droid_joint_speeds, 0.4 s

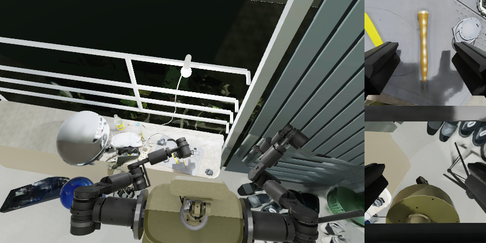R joints -54 95 119 -110 -33 140 -5, 399 -413 222, -5 1 -100, -66 -75 2, 78. L joints -120 -110 153 -66 -11 89 -78, 453 52 49, 16 -6 -98, 22 -97 10, 58. Camera -98 42 1356, 54 3 -84, 9 -100 2

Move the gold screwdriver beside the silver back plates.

[0.00, 0.00, 0.00, 0.00, 0.00, 0.00, 0.00, 0.00, 0.03, -0.02, 0.01, 0.16, 0.02, -0.14, 0.01, 0.57]
